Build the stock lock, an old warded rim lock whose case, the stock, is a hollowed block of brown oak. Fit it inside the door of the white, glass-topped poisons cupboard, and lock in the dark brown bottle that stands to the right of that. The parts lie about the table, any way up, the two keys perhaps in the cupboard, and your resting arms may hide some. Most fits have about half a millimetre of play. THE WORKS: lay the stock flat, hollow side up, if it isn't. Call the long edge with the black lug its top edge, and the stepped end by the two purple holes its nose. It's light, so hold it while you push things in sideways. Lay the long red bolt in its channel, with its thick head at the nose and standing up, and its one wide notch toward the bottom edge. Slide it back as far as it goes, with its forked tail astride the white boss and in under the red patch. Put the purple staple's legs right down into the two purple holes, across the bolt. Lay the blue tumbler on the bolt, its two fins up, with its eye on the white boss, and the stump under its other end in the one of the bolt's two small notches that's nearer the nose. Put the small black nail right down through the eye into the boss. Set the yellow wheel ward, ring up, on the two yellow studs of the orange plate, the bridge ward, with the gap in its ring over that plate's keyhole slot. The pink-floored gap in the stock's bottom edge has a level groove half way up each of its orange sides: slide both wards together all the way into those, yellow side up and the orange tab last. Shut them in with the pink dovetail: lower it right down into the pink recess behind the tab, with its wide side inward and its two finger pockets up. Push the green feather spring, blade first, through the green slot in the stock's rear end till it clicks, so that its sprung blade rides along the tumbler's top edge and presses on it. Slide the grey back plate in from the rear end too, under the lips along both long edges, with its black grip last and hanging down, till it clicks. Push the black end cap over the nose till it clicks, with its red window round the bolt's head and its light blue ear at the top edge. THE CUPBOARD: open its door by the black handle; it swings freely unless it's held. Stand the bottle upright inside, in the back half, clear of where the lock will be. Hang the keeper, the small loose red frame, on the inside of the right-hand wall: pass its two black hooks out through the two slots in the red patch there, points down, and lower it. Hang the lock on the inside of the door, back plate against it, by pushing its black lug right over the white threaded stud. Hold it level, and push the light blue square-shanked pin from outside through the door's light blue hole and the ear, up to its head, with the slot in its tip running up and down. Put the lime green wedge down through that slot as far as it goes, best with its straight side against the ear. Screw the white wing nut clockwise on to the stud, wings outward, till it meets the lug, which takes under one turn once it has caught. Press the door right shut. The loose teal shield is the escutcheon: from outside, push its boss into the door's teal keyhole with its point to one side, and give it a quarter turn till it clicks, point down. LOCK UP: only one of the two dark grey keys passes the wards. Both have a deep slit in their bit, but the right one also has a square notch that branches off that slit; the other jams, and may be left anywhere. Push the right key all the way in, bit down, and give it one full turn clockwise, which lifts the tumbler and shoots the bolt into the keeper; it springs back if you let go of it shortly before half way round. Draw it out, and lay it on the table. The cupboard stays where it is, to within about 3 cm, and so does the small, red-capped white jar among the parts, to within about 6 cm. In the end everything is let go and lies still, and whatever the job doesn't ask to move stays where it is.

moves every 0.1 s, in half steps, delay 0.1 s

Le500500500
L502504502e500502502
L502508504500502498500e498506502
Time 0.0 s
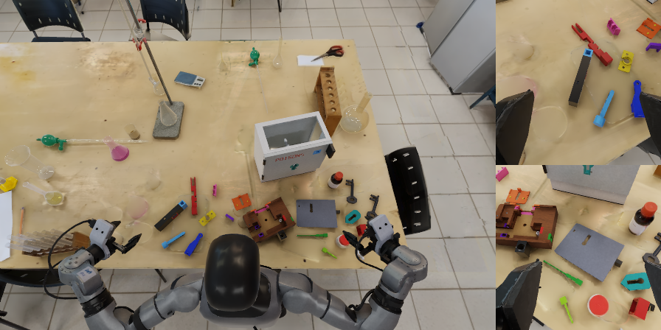C564 R577695295459561568587502550080e571685231 L406701295539560569588497453080e414688230

L504514506e498508504
L506518508500504498500e498512506
L509522511500506498500e496514508
L511526513498506496500e497516510
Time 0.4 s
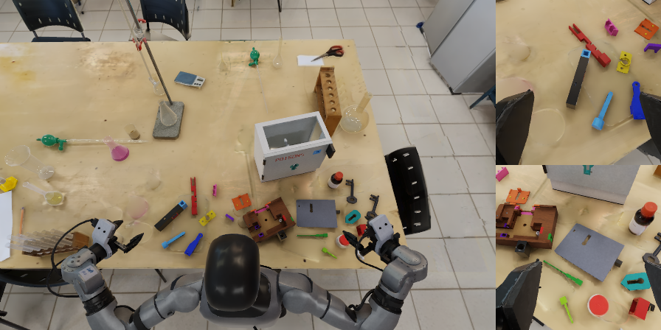C564 R577695295459561568587502550080e571685231 L407703296542559569587495451080e414690231

L513532515498508496500e497518512
L515536517498510496500e497520514
L521538521498512496500e497522516
L523542523498512496500e497524520
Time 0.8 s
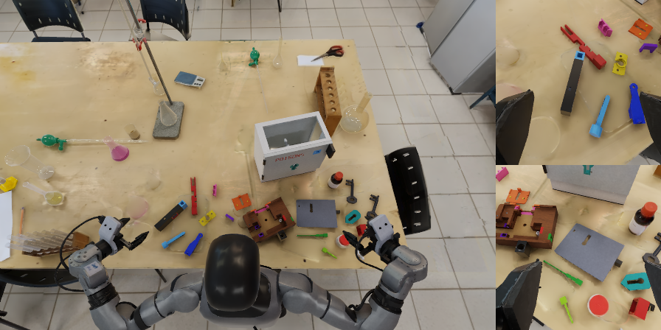C564 R577695295459561568587502550080e571685231 L410708299548558567584492447080e414693233

L530542526498514496500e497526522
L536544528498516496500e497526524
L542546530496520498500e498524528
L550546529498522498500e498524530
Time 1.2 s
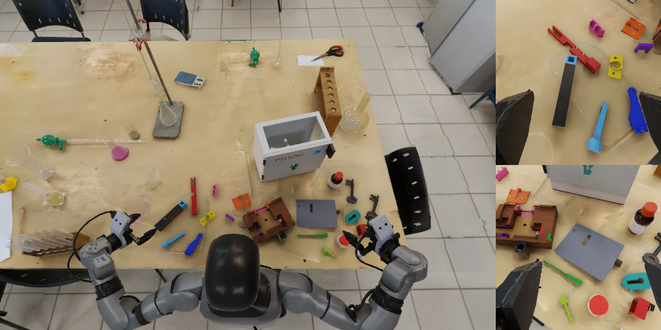C564 R577695295459561568587502550080e571685231 L415714304555556562579489440080e413698237

L554544531498524500500e498524532
L562540532500526500500e500524536
L566540532500528502500e500522540
L572538532500532502500e501520542
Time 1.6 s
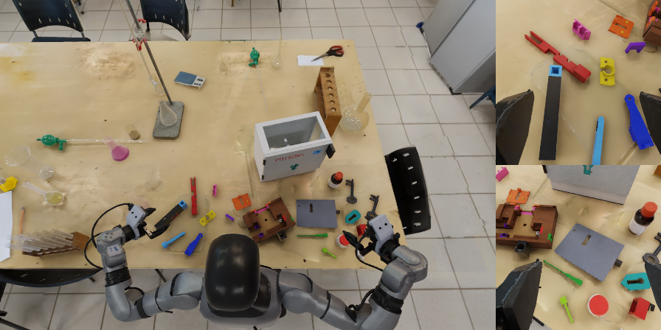C564 R577695295459561568587502550080e571685231 L424721310564554555570487430080e413702243

L576536529502534504500e503518546
L578534527502536506500e503516548
L582532525502536508500e505514548
L585528521505538510500e505510550
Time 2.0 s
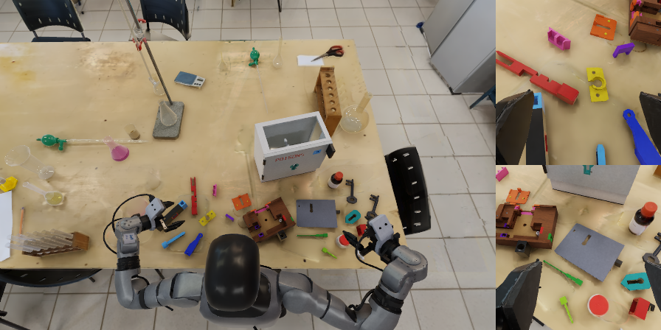C564 R577695295459561568587502550080e571685231 L437727315573554542556489418080e413706251

L585526517507540512500e507506550
L587524513507542514500e507504552
L587522509507542514500e509500554
L582520505509542515500e509496552
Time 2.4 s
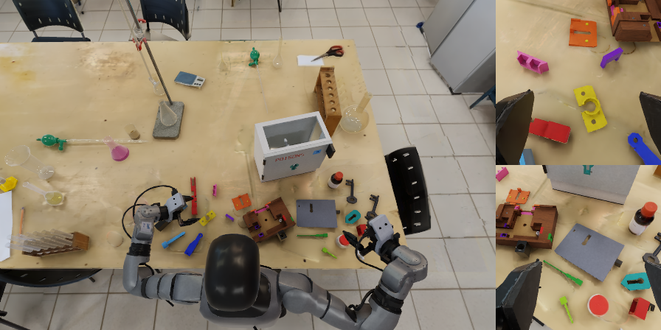C564 R577695295459561568587502550080e571685231 L452730319578556527536495407080e415707260

L578520499511542517500e511492549
L574518496513542519500e511488549
L570518492513542521500e513484549
L564518490513542521500e513480549
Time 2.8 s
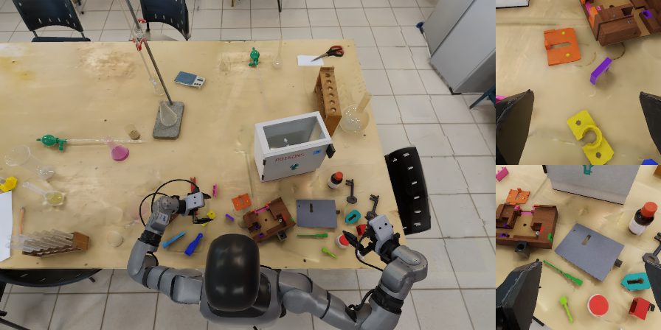C564 R577695295459561568587502550080e571685231 L465733319577563512512504401080e416706269

L555518489513542523500e515476547
L547520485514542525500e515474545
L539520484516540527500e515472541
L531520484516538527500e514468537
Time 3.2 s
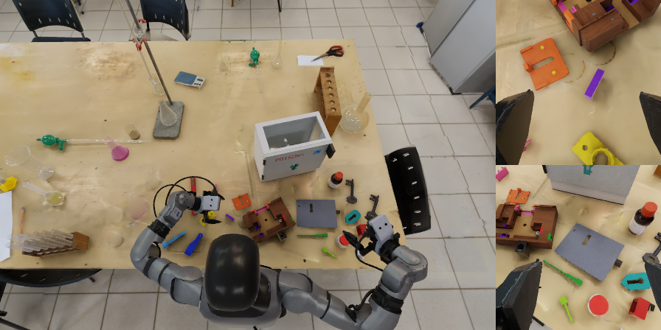C564 R577695295459561568587502550080e571685231 L474736318569572499487511401080e419702277

L523520487516538527500e514466535
L513520487516536527500e514464533
L505520490514534527500e514464529
L497520490514532527500e514462525
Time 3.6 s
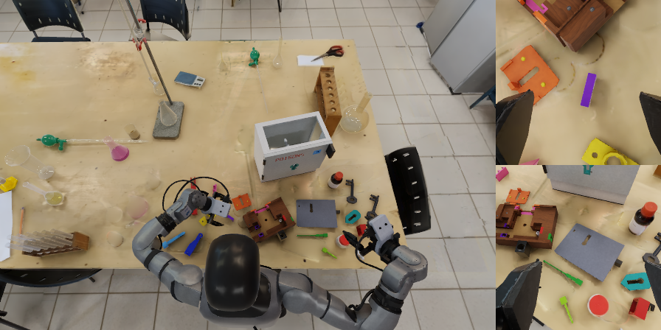C564 R577695295459561568587502550080e571685231 L478740315556583492464515408080e421696283

L490518495514528529500e513460521
L484516495514526529500e511460517
L478512497514526527500e511460515
L474510500514524525500e511460511
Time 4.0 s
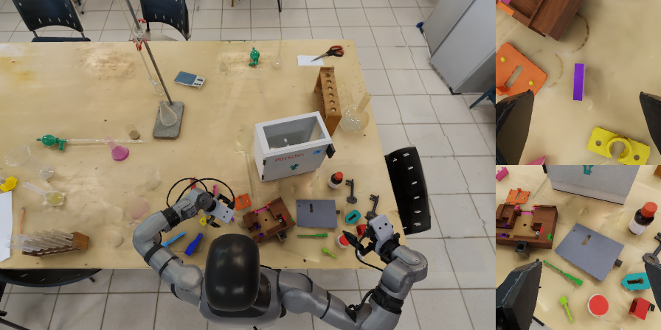C564 R577695295459561568587502550080e571685231 L476743314540591490447514416080e424690287

L470508502512522525500e511460509
L466506504512518525500e510462507
L462504506512516525500e508464506
L462502506509516523500e508466504
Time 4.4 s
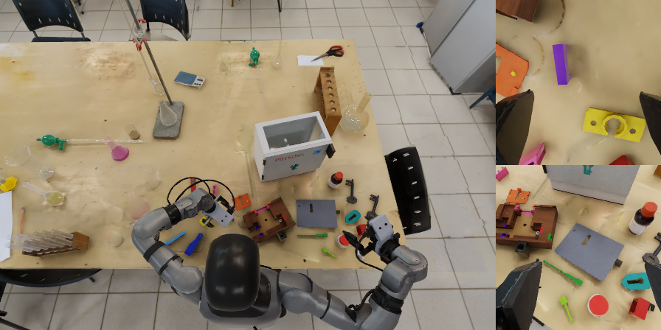C564 R577695295459561568587502550080e571685231 L470745314525596492436510424080e425683288

L462500508509514521500e508468502
L464496508509512519500e508468500
L467494510509510519500e508470500
L467494510509508517500e506474500
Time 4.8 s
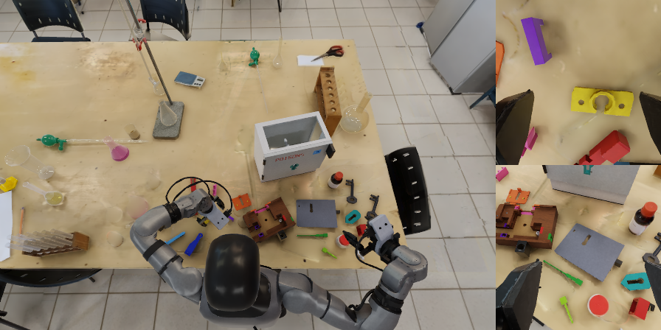C564 R577695295459561568587502550080e571685231 L464745314513599494429505430080e426678289

L469494510509508515500e506476498
L475492512509508513500e504478498
L477490509507506512500e504482498
L481490511507504510500e504484498
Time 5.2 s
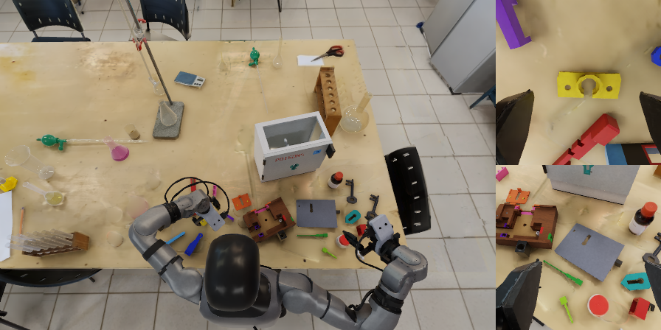C564 R577695295459561568587502550080e571685231 L459745315504600496426501433080e427675289

L487490511506504508500e504486498
L491490511506502506500e502490498
L497490510504502502500e502492500
L499490512
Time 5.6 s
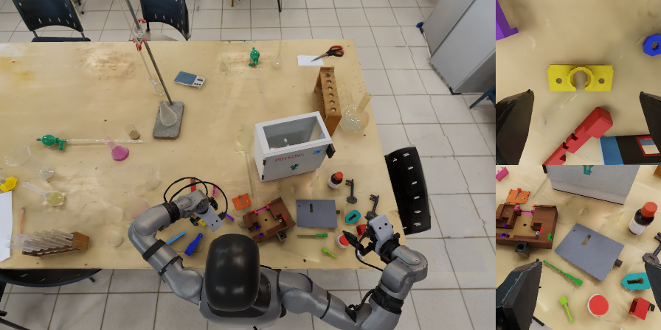C564 R577695295459561568587502550080e571685231 L457745314501600497425498433080e427674288

L499490512
L501490512506502502500
L501490512506502502500
L500492508
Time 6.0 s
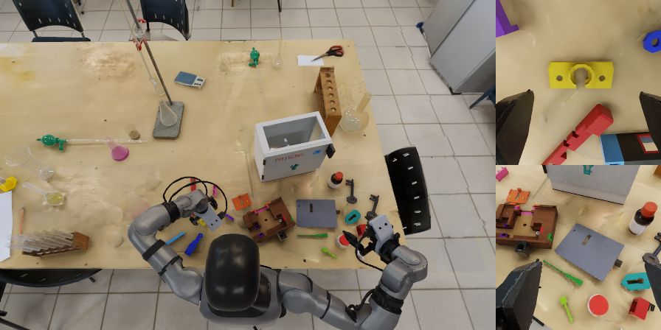C564 R577695295459561568587502550080e571685231 L457745315501600497425499434080e427673288

L500496504
hold
hold
hold
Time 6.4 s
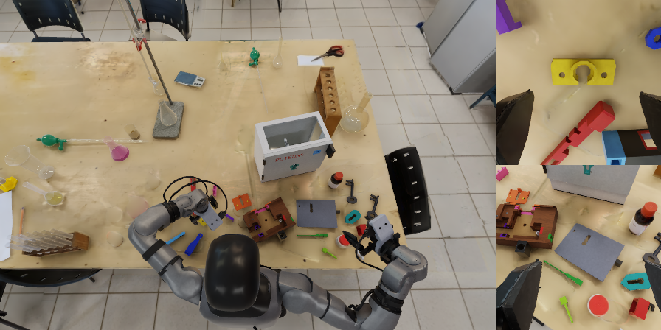C564 R577695295459561568587502550080e571685231 L457744316500600498425499434080e428673288

L500508502500500500465
L500518500500500500465
L500518500500500500478
L496516496498498500495
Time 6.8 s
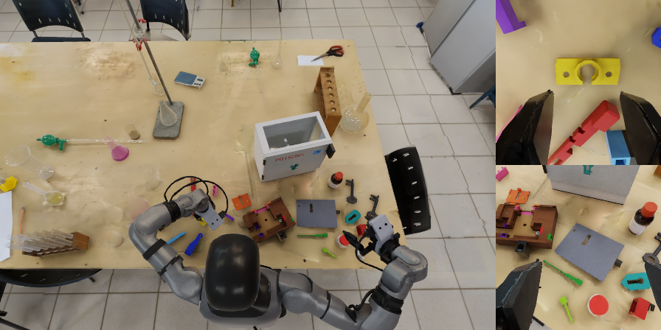C564 R577695295459561568587502550080e571685231 L457745316501600500424500435048e428673289

L496510494
L496508494
L496508494
L496508494
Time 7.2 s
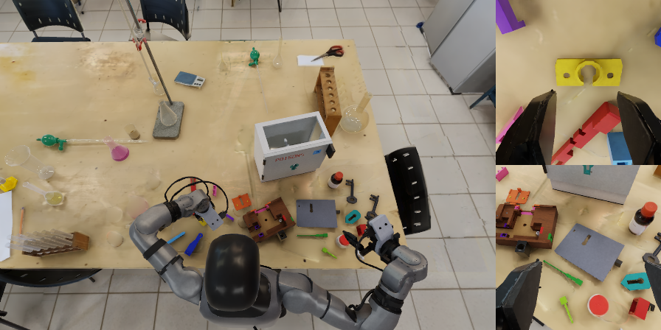C564 R577695295459561568587502550080e571685231 L457745317501600500424500435045e428673289

L496506496
L498504496
hold
hold
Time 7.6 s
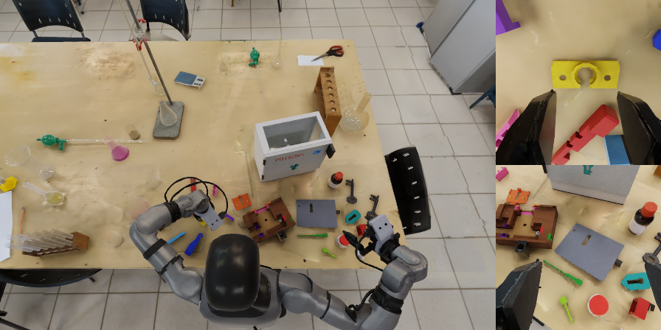C564 R577695295459561568587502550080e571685231 L457746316500600499425500434045e428674289

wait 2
L498512500
L496524502498498500500
L496532504
L498534504
L500530504
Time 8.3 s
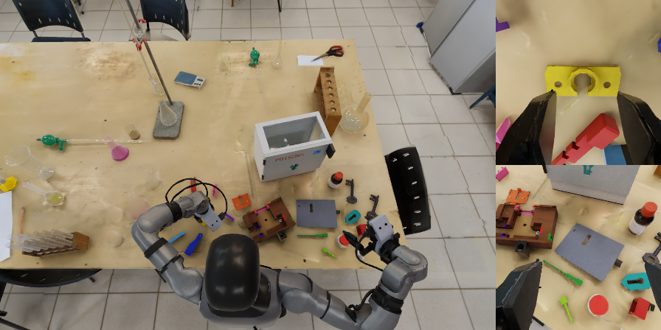C564 R577695295459561568587502550080e571685231 L456751316500600498426499433045e428676290

L500526504
L500518504
L500514502
L500506502
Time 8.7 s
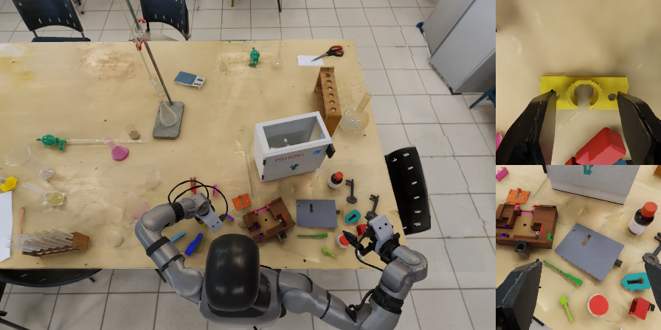C564 R577695295459561568587502550080e571685231 L456755316501600498426499433045e429678292

hold
hold
hold
L500502502500500500472
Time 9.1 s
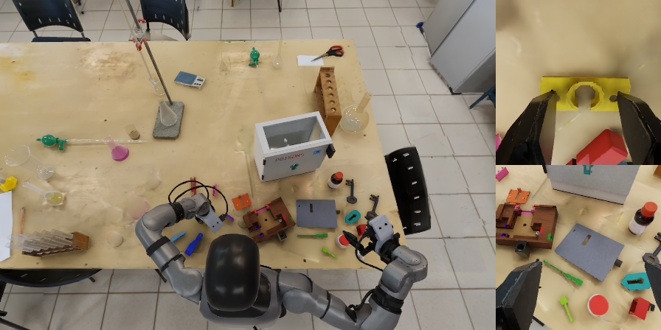C564 R577695295459561568587502550080e571685231 L456755316501600498426499433045e430679292

L500502502500500500472
L498502498500500500483
L500502498500500500490
L500502498500500500490
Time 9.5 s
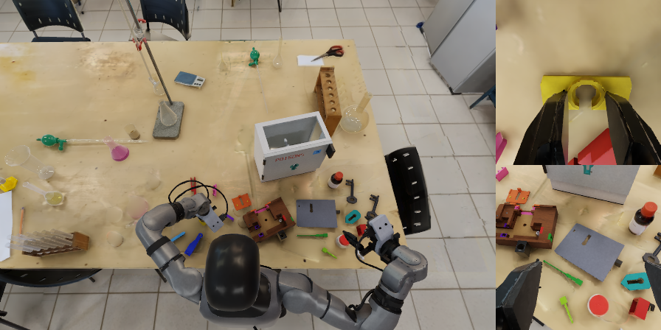C564 R577695295459561568587502550080e571685231 L456755316501600499426500433027e430679292

L498500498500500500490
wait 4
L498496498
L498490500
L498472498
L500452502
L539442524500510498490
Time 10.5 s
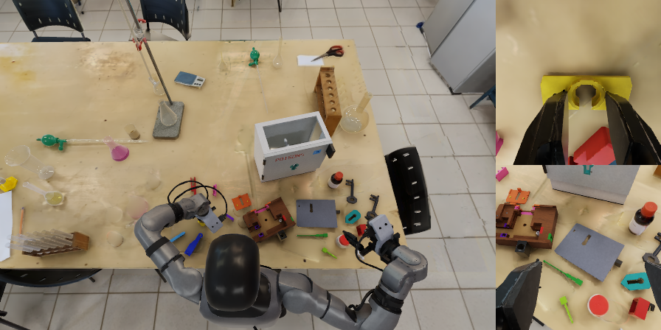C564 R577695295459561568587502550080e571685231 L455754316500600498426499433027e430678292

L577444543500520496490
L606450560502528496490
L606452566504530498490
L612466559506530498490
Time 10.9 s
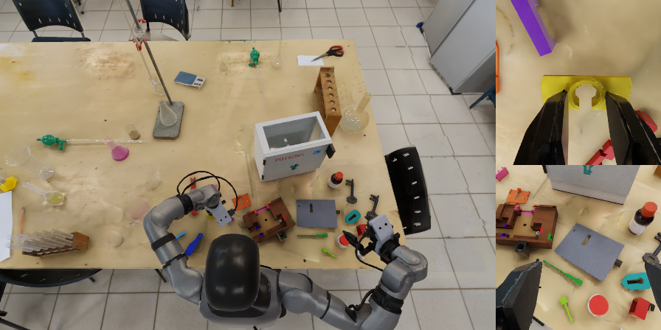C564 R577695295459561568587502550080e571685231 L467747321498600496417496444027e438677296

L617476553508530496490
L606502538506526494490
L598520528504522494490
L555524521504512496490
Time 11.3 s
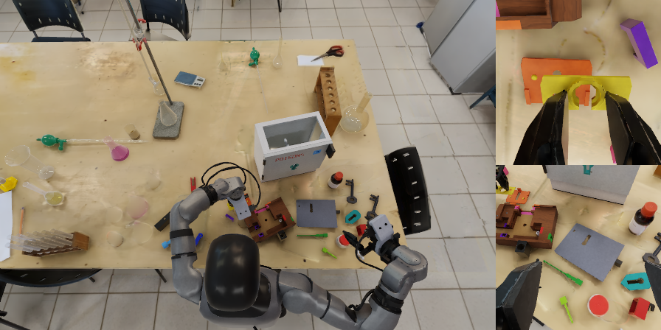C564 R577695295459561568587502550080e571685231 L487747328499600498407498462027e454681301

L521522519506504496490
L499510516506498498490
L502504508
L502498508
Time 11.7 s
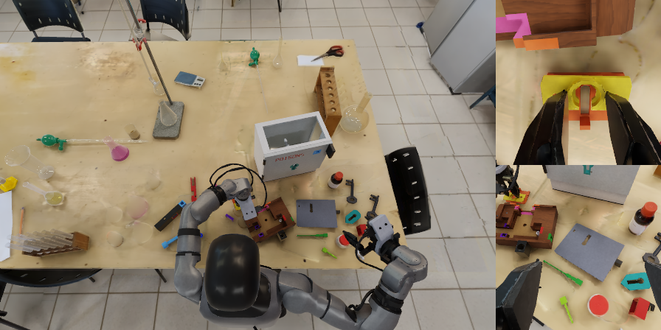C564 R577695295459561568587502550080e571685231 L492752329500600499406499466027e460686302

L500496508
L500494506
L500494506
L500494506
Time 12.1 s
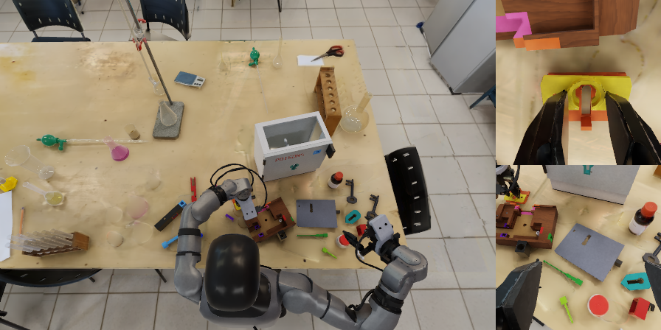C564 R577695295459561568587502550080e571685231 L492752329500600499406499466027e460686302

L500494506
L500494504
L500494504
L500496504
L500496504
L500496504
L502496502
hold
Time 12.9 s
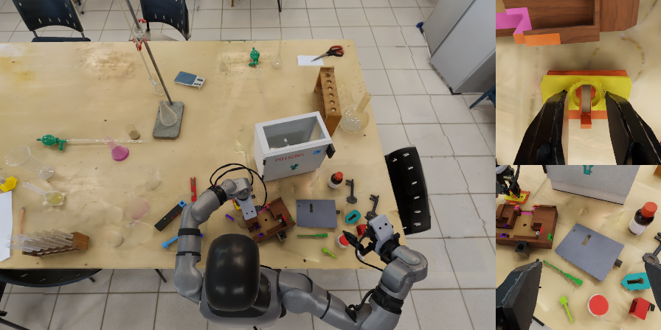C564 R577695295459561568587502550080e571685231 L492752330500600500406500466027e460686302

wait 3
L498504500
L496508502498498500490
L494510504
L494516502
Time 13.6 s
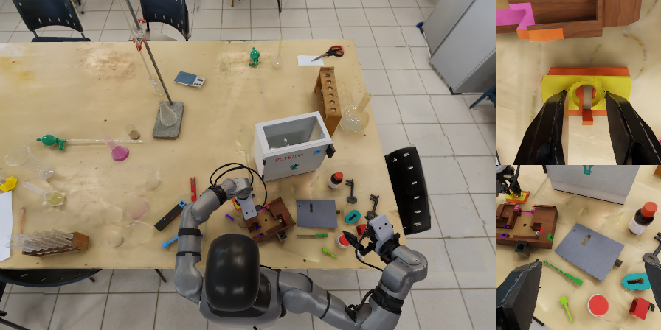C564 R577695295459561568587502550080e571685231 L492751331500600501406501465027e460686302

L498522492
L497526490
L498522492
L496518494
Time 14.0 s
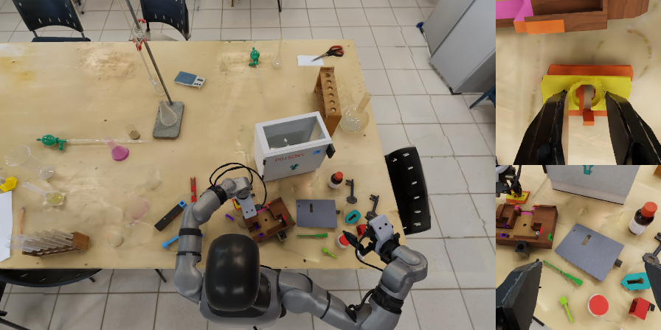C564 R577695295459561568587502550080e571685231 L492753331500600501406501465027e461687302

L498514492
L498514492
L497514490
L498512492
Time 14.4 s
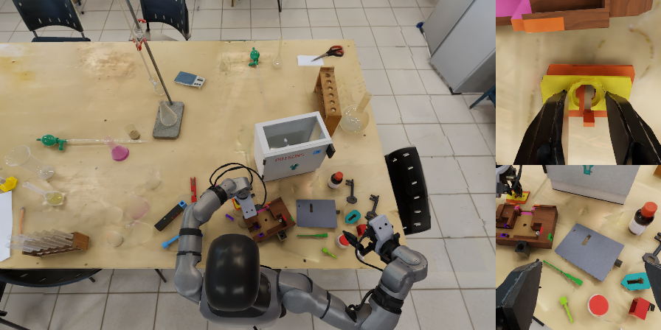C564 R577695295459561568587502550080e571685231 L492753331500600501406501465027e461687302

L498508494
L498506496
L498504496
L498504496
L500502498
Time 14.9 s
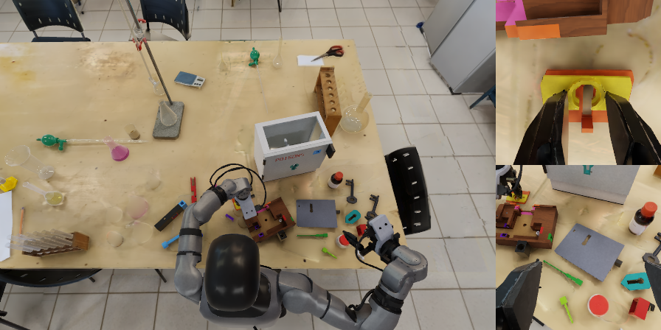C564 R577696295459561568587502550080e571685231 L492754331500600500407500464027e461688302

L500500500
hold
hold
hold
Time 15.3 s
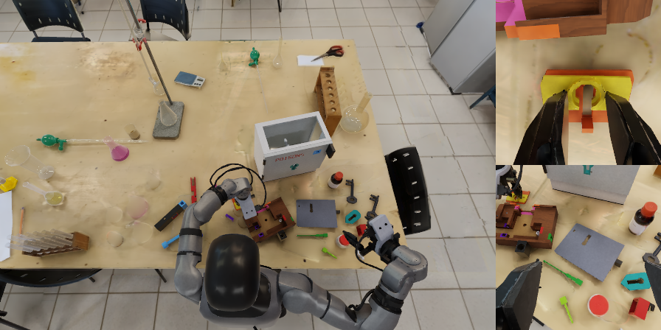C564 R577696295459561568587502550080e571685231 L492754331500600500406500465027e461688302

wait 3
L500498498
L498498496502498500490
L498500494
L498502494
hold
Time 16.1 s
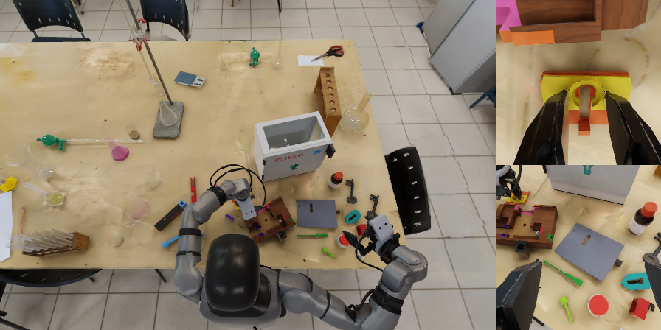C564 R577696295459561568587502550080e571685231 L491755330500600499407500464027e460688302

L500498504
L500498504
L500498504
L498498504
L498498504
L498498502
hold
L500498500
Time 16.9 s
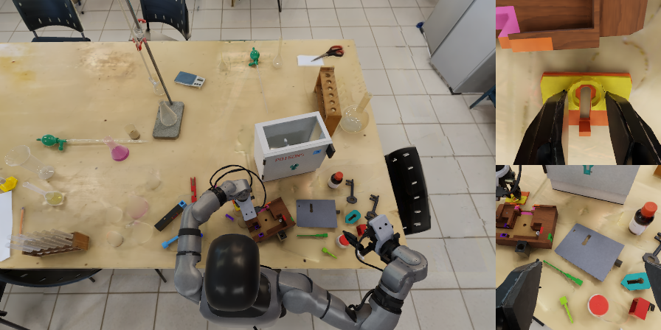C564 R577696295459561568587502550080e571685231 L491755329500600499407500464027e460688302

L502498502
hold
L502498504
L500498504
